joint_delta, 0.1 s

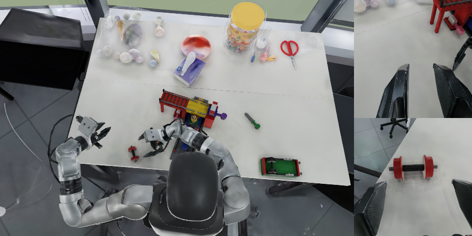R joints -75 0 71 44 38 4 53, 214 184 47, -35 79 -50, 92 40 -1, 71. L joints 24 67 55 -11 -49 40 -56, 244 311 174, 75 -43 -51, -50 -87 -1, 25. Camera -41 37 993, 39 2 -92, 9 -100 2

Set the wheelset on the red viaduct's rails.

R499508504499496498501501 L500500500500500500500501
